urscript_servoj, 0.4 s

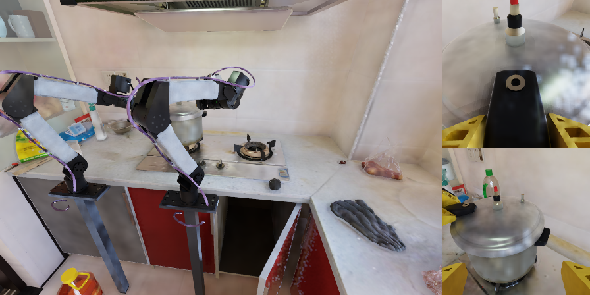R joints -38 65 58 -37 -75 -42, 290 -250 321, 74 65 -18, 66 -75 -1, 74. L joints -27 73 51 -2 16 7, 340 6 256, 66 -65 -38, -70 -71 0, 45. Camera -529 -425 542, 87 12 -48, 14 -99 0
servoj([-0.6570, 1.1333, 1.0199, -0.6430, -1.3096, -0.7262]) # right
rq_move(51) # right
servoj([-0.4703, 1.2657, 0.8906, -0.0318, 0.2856, 0.1280]) # left
rq_move(132) # left

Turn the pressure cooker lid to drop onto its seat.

rq_move(50) # right
servoj([-0.4651, 1.2309, 0.8891, 0.1074, 0.3520, 0.1330]) # left
rq_move(51) # left
